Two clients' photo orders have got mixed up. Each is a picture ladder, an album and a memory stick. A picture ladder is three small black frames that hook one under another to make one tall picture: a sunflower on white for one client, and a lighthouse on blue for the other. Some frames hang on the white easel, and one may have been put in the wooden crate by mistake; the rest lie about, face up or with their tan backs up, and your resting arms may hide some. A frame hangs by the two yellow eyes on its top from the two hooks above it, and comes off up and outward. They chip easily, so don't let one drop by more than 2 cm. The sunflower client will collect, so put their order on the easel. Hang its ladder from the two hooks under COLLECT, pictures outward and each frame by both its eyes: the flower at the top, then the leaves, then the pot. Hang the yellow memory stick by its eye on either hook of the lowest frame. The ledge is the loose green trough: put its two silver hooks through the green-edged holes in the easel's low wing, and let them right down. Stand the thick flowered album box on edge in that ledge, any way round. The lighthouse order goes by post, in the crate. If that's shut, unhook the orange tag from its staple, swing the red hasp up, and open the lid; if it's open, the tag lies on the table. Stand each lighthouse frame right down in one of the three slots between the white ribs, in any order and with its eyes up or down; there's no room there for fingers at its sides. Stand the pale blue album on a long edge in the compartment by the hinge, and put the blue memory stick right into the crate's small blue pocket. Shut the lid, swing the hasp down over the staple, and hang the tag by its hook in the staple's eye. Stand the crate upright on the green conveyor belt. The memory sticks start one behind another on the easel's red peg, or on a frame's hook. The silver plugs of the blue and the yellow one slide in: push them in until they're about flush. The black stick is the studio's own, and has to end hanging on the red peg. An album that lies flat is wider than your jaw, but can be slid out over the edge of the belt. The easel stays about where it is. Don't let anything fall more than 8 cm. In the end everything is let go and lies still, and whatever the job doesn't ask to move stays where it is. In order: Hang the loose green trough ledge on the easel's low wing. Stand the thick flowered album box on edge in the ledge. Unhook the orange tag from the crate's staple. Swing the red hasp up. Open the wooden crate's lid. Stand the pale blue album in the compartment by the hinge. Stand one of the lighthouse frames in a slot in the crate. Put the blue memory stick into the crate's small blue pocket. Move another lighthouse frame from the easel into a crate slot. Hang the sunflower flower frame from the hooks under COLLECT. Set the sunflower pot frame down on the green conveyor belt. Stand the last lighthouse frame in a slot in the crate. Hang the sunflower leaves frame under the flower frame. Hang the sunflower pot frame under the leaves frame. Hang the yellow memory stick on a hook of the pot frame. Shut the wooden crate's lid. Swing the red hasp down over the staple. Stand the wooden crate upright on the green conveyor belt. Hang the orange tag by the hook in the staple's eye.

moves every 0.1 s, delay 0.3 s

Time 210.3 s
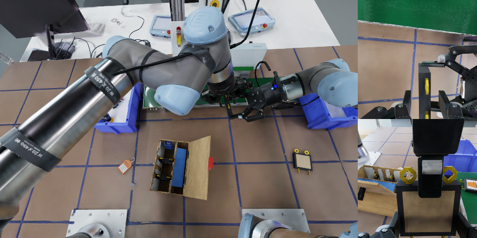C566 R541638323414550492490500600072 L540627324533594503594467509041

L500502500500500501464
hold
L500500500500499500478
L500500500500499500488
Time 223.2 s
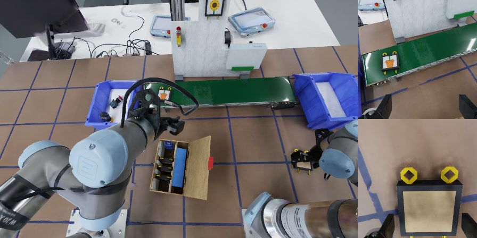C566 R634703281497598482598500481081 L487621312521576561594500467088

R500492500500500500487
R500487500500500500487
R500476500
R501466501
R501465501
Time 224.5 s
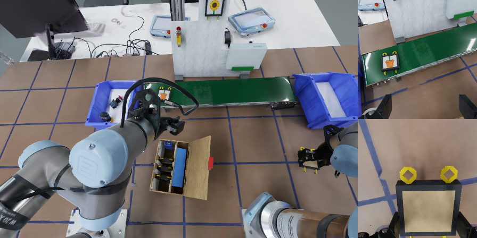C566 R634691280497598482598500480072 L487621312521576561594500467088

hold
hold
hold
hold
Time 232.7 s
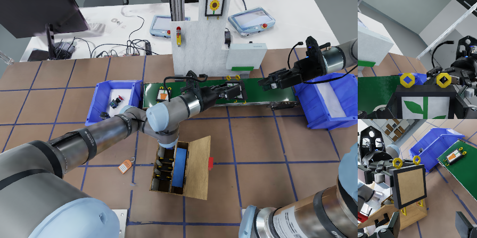C566 R570627340411545493526561575073 L549624344582523552552432447072

R522494519521547477487 L478504586510473528490
R522494519522548477491 L478504588510472529490
R520493516520542480493 L483504570508478522490
R520492517521543479488 L481504578509475525490
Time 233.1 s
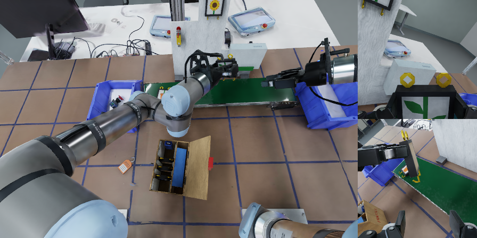C566 R575627345426560532562541567060 L543624368558534574579455459072

R521491517522545479493 L479504584509473527490
R519491515520541481493 L480505590509474526490
R517491513518535484493 L481506594508476524490
R512491508514526489500 L487507579506482517490
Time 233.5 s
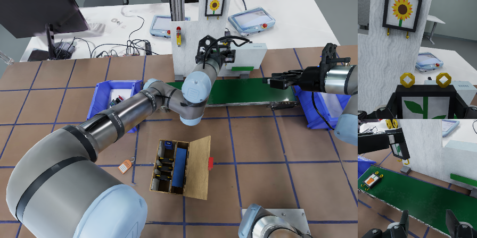C566 R579627349447564555582523552052 L539625385536537585592473472072

R508493504509516494500 L492508565503489511490
R505496502505509497500 L495508543502494506490
R503499501502504499500 L497507527500497503490
L498506515
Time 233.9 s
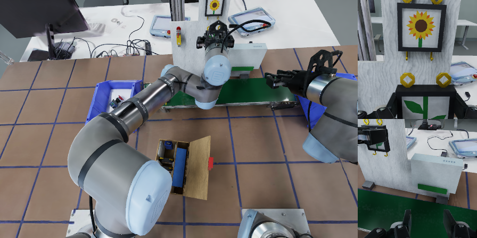C566 R583625352480560578597502524045 L535625409508534594600496493072

L499505507
L499504504
L499504502
L499504502
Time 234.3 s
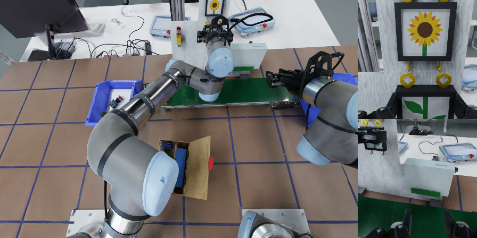C566 R584624353485558580598499519045 L534626417503533594600500496072

L500503501
hold
hold
hold
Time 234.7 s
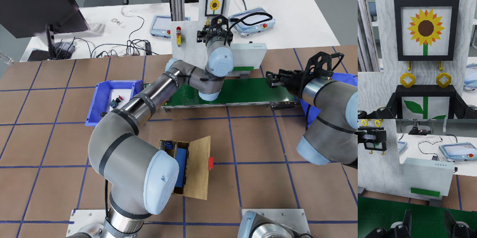C566 R584625353485558580598499518045 L534627418503534594600500497072

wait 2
L500496501498500500490
L500493502495500500490
L501491504492500500490
L500488506491499500490
L500490508491499500490
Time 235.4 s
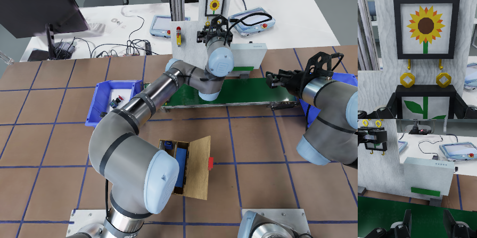C566 R584625353485558580598500519045 L534628418503535594600500497072

L500493509492499500490
L499495509495500500490
L499498509
L499502508500500500490
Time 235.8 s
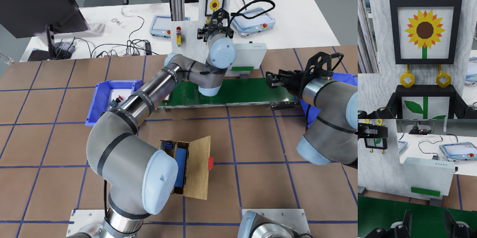C566 R584625353485558580598500519045 L535626419503540591600500497072

L500504507502500500490
L500504507504500500490
L500503506505500500490
L499503506506500500490
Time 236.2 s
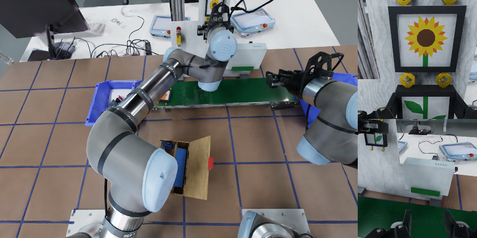C566 R584625353485558580598500519045 L535625421503544590600500497072

L499502505507500500490
L499502505507500500490
L499502504507500500490
L499502504507500500490
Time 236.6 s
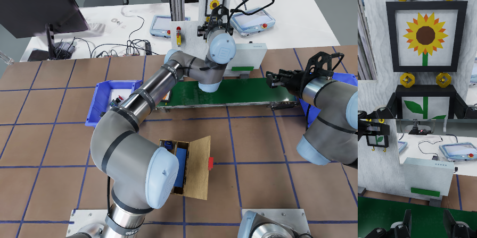C566 R584625353485558580598500519045 L535626423503541591600500497072

L500502504507500500490
L500502503507500500490
L500502502506500500490
L500501501504500500490
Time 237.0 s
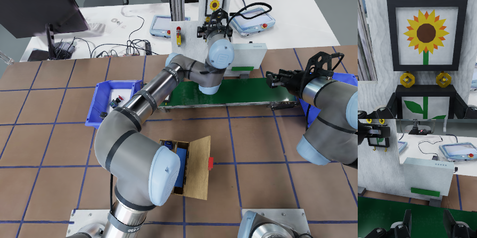C566 R584625353485558580598500519045 L535627424503535593600500497072

hold
hold
hold
hold
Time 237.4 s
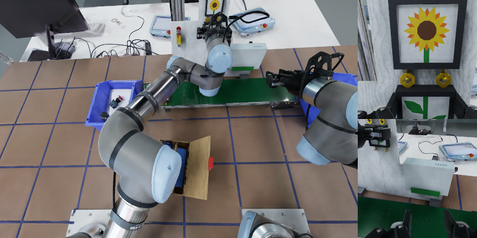C566 R584625353485558580598500519045 L535628424503531595600500497072

hold
hold
hold
L500500500500500500516
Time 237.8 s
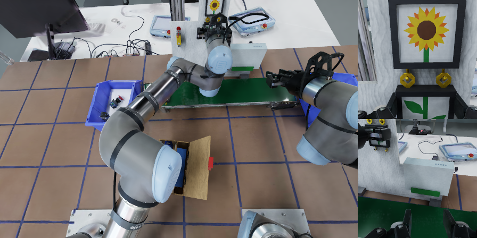C566 R584625353485558580598500519045 L535628424503530595600500497072

L500500500500500500516
L500500500500500500516
L500500500500500500516
L500499492500500500507
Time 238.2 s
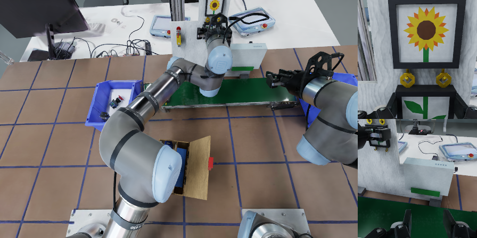C566 R584625353485558580598500519045 L535628424503530595600500497072

L500498483
L496498468498500500500
L493495455496500500500
L481501451488500500500
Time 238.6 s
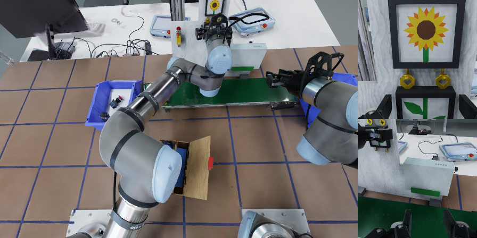C566 R584625353485558580598500519045 L535628424503530595600501497088

L471508450481501501500
L453519448468502502500
L438528447458503503500
L425536443449504504500
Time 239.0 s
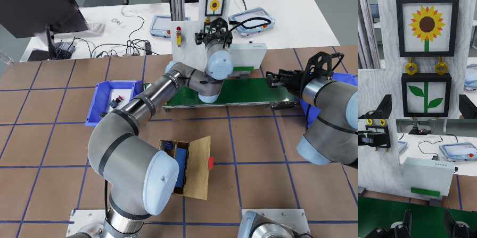C566 R584625353485558580598500519045 L533628415503534594600501497088

L416541439443504505500
L411543435440504505500
L409543432438504505500
L408542431438504505500
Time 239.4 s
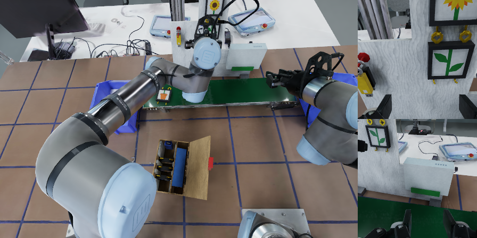C566 R584625353485558580598500519045 L520634404504561579600503494088

L408539431437504504500
L416535437443504504500
L424531443448503503500
L441536454459502502500
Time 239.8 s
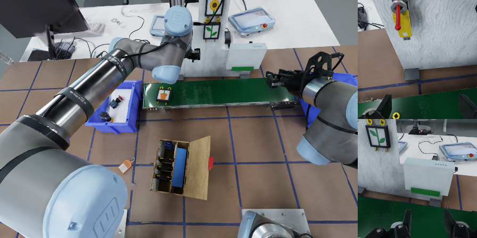C566 R584625353485558580598500519045 L498646390501592539599504488088

L456539463470502501500
L472539474481501501500
L483539482489501500500
L491530489494500500500
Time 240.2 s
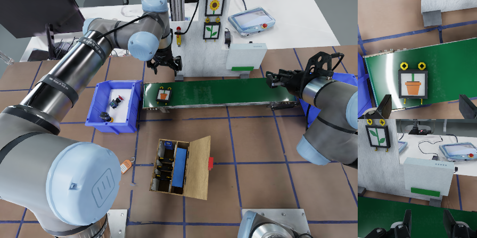C566 R584625353485558580598500519045 L480654376498600496599502484088

L495521493497500500500
L498512496
L499507498
L499504499
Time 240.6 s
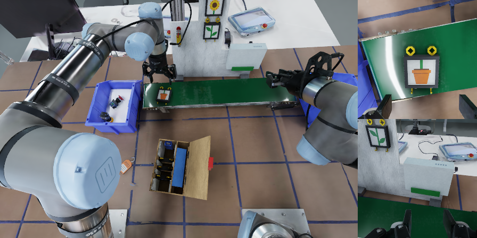C566 R584625353485558580598500519045 L475662371497599484599500483088

L499502499
hold
hold
hold
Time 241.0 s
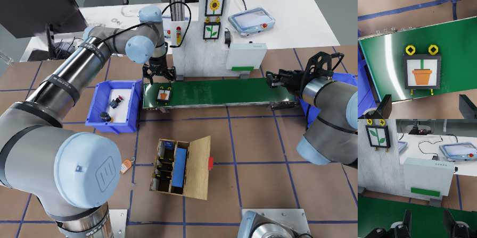C566 R584625353485558580598500519045 L474665371497599483599500483088

hold
hold
hold
L500506499
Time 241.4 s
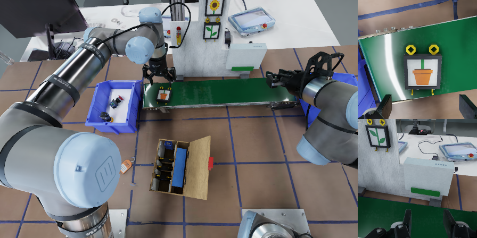C566 R584625353485558580598500519045 L474665370497599483599500483088

L500513498
L499530495
L499544493
L499551492
L499554491
L499549491
L499542492
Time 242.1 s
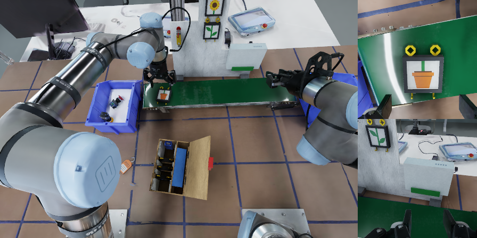C566 R584625353485558580598500519045 L474671370497599483599500483088

L499532494
L499525495
L500517497
L500511498
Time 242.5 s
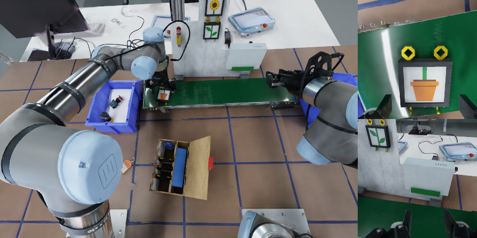C566 R584625353485558580598500519045 L473682368497599484599500483088

L500507499500500500472
L500505499500500500472
L500504499500500501472
L500503499
